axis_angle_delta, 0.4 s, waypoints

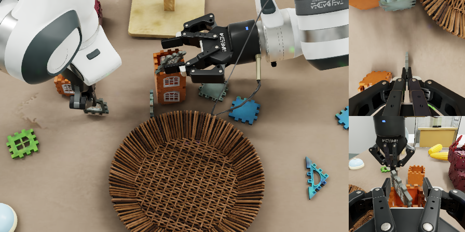R 555 35 119, -13 98 -18, 99 13 0, 54. L 497 179 56, 1 0 -100, -100 6 -1, 6. Camera -7 2 867, 50 2 -86, 4 -100 0

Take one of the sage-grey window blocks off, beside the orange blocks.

right position: 0.0 0.0 0.0; gripper: 5.4
left position: -0.1 -0.1 -0.3; rotation: 0.35 0.78 -0.52 0.3; gripper: 0.0
